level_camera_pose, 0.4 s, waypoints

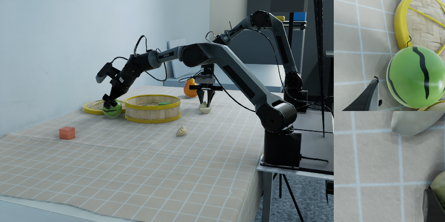R 160 351 1518, -7 97 -24, -93 2 36, 22. L -201 277 1349, -42 61 67, 43 -52 74, 99. Camera 368, 0 24 97, 100 1 0
R540588629493597476407502536022 L450569587458561567543448574099

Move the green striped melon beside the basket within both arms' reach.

R540588629493597476407502536014 L446577593462559572543443570094
